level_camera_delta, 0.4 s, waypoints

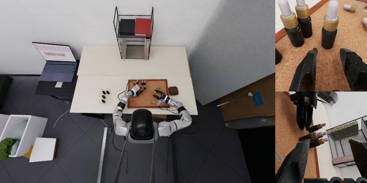R 139 916 334, -84 10 53, 15 -90 40, 56. L 27 1001 404, 76 43 49, 55 -3 -83, 32. Camera 1045, -1 93 36, 100 1 0

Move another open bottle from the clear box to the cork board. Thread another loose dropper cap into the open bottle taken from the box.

R524505512503491467501 L450469480497483500504
